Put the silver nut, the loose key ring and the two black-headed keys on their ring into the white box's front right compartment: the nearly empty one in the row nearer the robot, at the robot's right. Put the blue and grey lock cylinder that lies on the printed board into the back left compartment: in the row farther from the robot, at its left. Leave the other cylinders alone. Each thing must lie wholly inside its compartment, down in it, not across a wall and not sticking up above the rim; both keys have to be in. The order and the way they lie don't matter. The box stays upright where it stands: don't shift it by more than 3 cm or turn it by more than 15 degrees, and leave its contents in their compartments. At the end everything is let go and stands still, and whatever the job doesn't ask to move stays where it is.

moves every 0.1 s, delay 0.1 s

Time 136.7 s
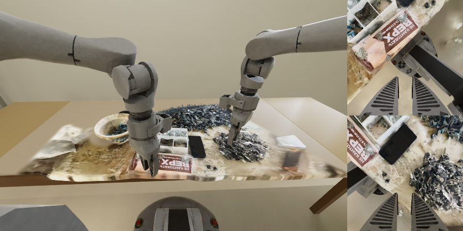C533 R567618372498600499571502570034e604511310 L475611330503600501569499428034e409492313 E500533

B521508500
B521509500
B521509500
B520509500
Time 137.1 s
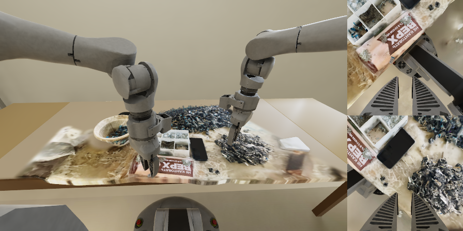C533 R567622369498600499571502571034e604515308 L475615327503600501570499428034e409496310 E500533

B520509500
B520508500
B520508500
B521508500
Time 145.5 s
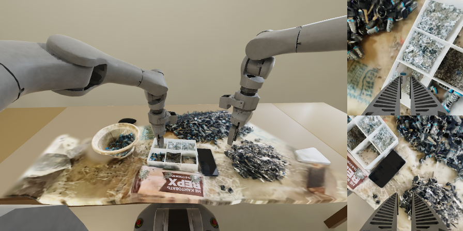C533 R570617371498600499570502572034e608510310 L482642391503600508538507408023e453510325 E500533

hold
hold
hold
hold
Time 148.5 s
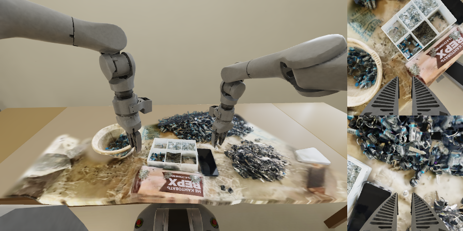C533 R563644392497600501590502544034e583528322 L460610355503600501570498429032e418484308 E500533

R502514499
R503510499
R503505500500500500495
R503502501500500500495
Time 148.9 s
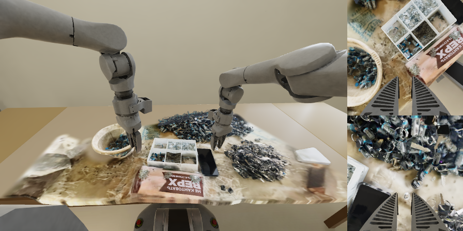C533 R563649391497600501590502544033e581531322 L460610355503600501570498429032e418484308 E500533

R504501501500501499492
R504502500500501499492
R503502498500500499492
R502502498500500500492
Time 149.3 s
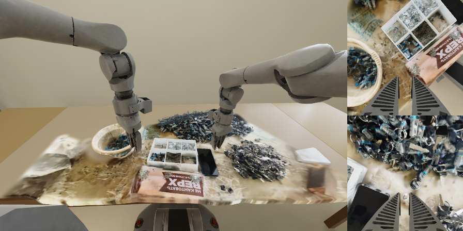C533 R564649392497600501590502544021e581531322 L460610355503600501570498429032e418484308 E500533

R500500500500500500492
R499499501500500500493e497497501
R500500501500500500494
R501499502500500500495
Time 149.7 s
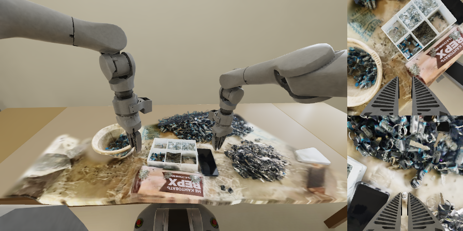C533 R564650391497600501590502544014e581531322 L460610355503600501570498429032e418484308 E500533

R501499501500500500495
R502501500500500499506
hold
hold
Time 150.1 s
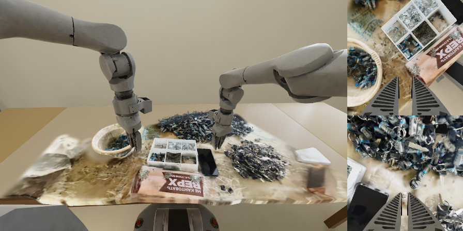C533 R564649392498600501590502544014e581531322 L460610355503600501570498429032e418484308 E500533

hold
hold
R500489500
R500478500
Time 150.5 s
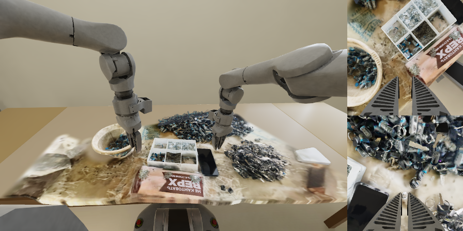C533 R564649391498600501590502544014e581530322 L460610355503600501570498429032e418484308 E500533

R495464498500497500500
R488455496500494501500
R473464489500485501500
R462477482501477500500
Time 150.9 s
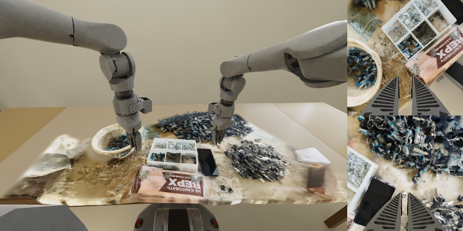C533 R561636389498600500586502551014e584521322 L460610355503600501570498429032e418484308 E500533

R452489478501472500500
R449494477500471501500
R446497475500470501500
R446497474500470500500e481483503
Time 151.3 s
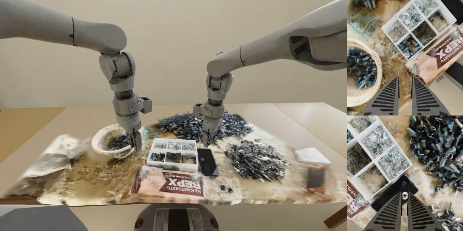C533 R542633379498600499561502579014e582512322 L460610355503600501570498429032e418484308 E500533

R446497474500470500500
R450499475501470500500
R460506479500476500500
R468512484500482500500
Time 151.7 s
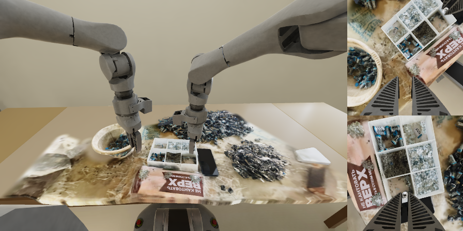C533 R521633369499600498525502597014e575507323 L460610355503600501570498429032e418484308 E500533

R482524492500491500500
R493534494499497501500e497528503
R500530499e501527502
R498522498
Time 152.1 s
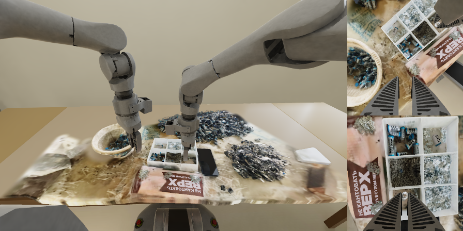C533 R516642366499600497513503599014e571512324 L460610355503600501570498429032e418484308 E500533

R497510501501499500514
R497503501501499500511
R497500501500499500506
R497500501
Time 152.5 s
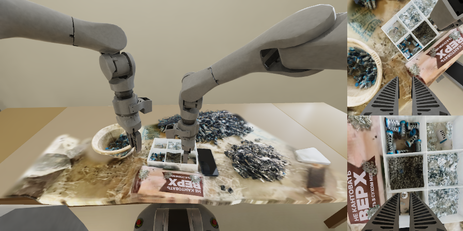C533 R515646365499600497513503599024e571516325 L460610355503600501570498429032e418484308 E500533

R498500501
hold
hold
hold
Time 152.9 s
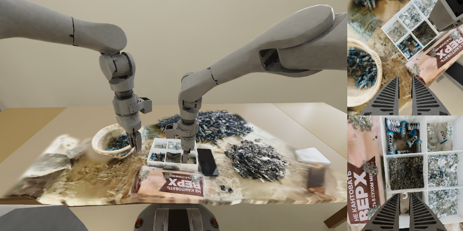C533 R515646366499600497513503599024e570516325 L460610355503600501570498429032e418484308 E500533

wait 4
R500489500
R500478500
R504467504501502500511
R508462505501503500511
R525473514500507500506
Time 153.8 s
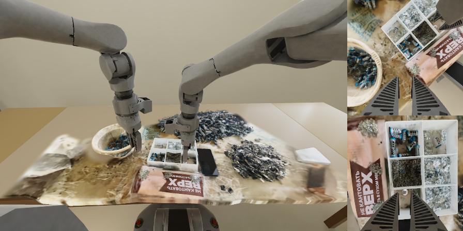C533 R516635366498600498513503599033e573511324 L460610355503600501570498429032e418484308 E500533

R539486522500511500500
R554496530501515499500e528507496
R558498533501516499500e528512495
R560501529499517500500
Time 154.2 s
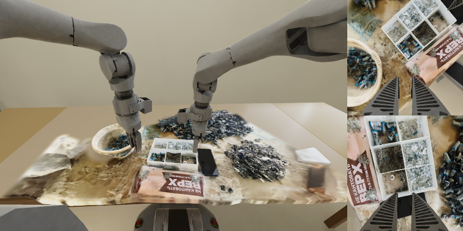C533 R531632375498600498528502596033e581509322 L460610355503600501570498429032e418484308 E500533

R560501530500517500500
R561506531500517499500
R559510530500516499500
R556518529500514500500
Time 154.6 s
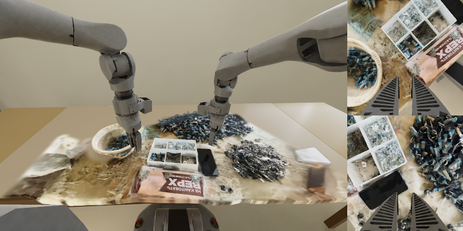C533 R557633389497600499551503586033e587516321 L460610355503600501570498429032e418484308 E500533

R553524527500512500500e500537500
R541523519500509499500
R525520510500507500500
R511510505
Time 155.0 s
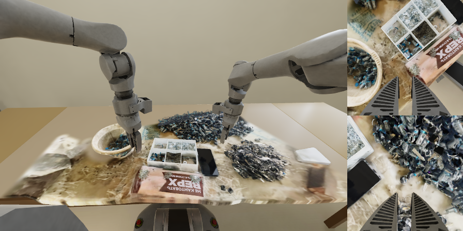C533 R573640397497600499562502579033e587525321 L460610355503600501570498429032e418484308 E500533

R505504501
hold
hold
R502500500
R502500500
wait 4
R501508500
R501517500
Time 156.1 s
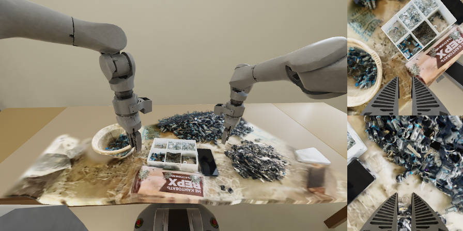C533 R575642398497600499563502577033e587528321 L460610355503600501570498429032e418484308 E500533

R500518499
R499514499
R503509497
R506507495
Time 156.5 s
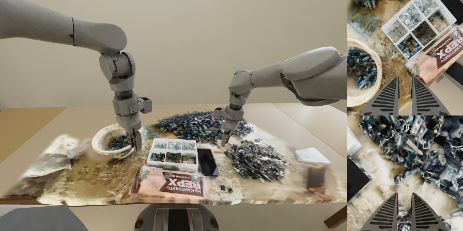C533 R576648398498600499563502577033e586532321 L460610355503600501570498429032e418484308 E500533

R508504491
R509500490
R506498494
R502498498
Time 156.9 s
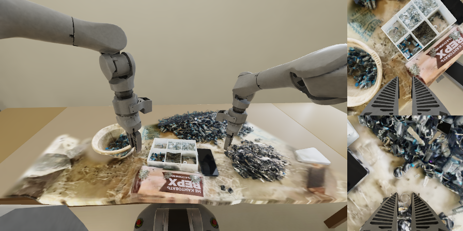C533 R580650395498600499563502578033e590531319 L460610355503600501570498429032e418484308 E500533

hold
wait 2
R499501500499500500500
R498503500
R499504499499499500495
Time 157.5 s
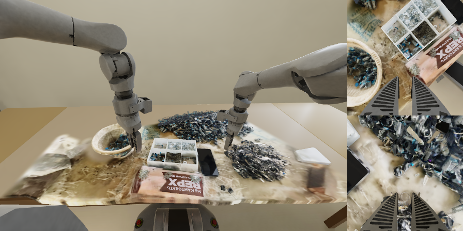C533 R580649395497600499563502577033e591530319 L460610355503600501570498429032e418484308 E500533

R500503499499499500495
R501501500500500499494
R500501500500500499494
R499501499500500500494
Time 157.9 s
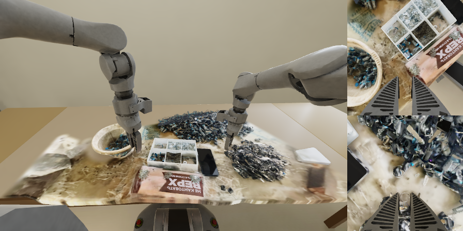C533 R580650395498600498563502578025e590531319 L460610355503600501570498429032e418484308 E500533

R499500500500500501494
R499500500500500501495
R499500500500500500495
R499499500500500500507
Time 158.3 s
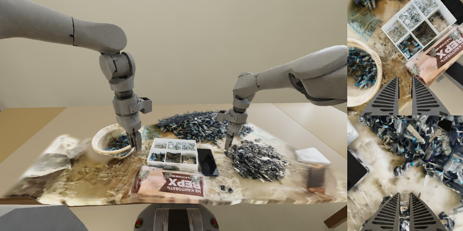C533 R580650394498600498563503578023e590531319 L460610355503600501570498429032e418484308 E500533

R499498500
hold
hold
hold
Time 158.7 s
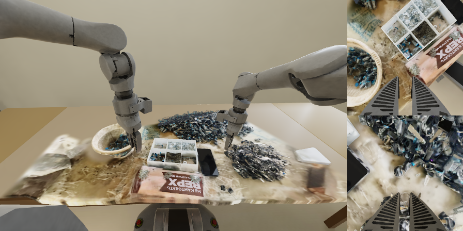C533 R580650394498600498563503578023e590531320 L460610355503600501570498429032e418484308 E500533

hold
R497496503
R495494505
R496479505
R499466503
R494461498
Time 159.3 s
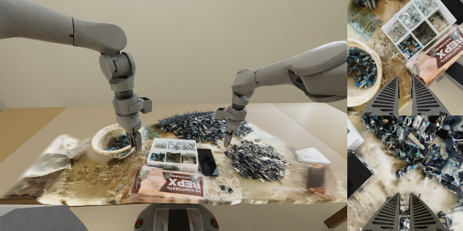C533 R577645395497600498563503578023e589528320 L460610355503600501570498429032e418484308 E500533

R488462493500501499500
R469474485500503500500
R453486480501505500500
R448495472500505500500
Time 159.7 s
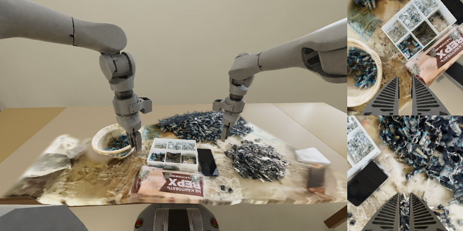C533 R568633391497600499566503575023e591519320 L460610355503600501570498429032e418484308 E500533

R449499470499504499500
R450503468499504499500
R447504468499504499500
R448504468499504499500
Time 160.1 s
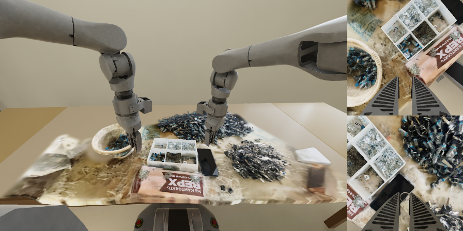C533 R545631380497600500571502570023e587519321 L460610355503600501570498429032e418484308 E500533

R447504470499504500500
R454507478500503500500
R466511485501502499500e482492504
R480520492e487500503
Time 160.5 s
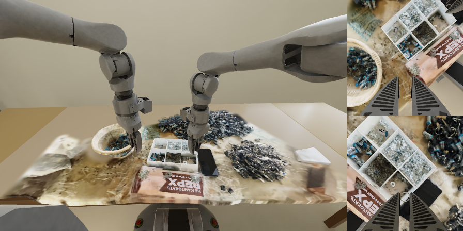C533 R525634367497600498576503565023e580521323 L460610355503600501570498429032e418484308 E500533

R490527500
R499528499
R501523499
R501513500500501500514
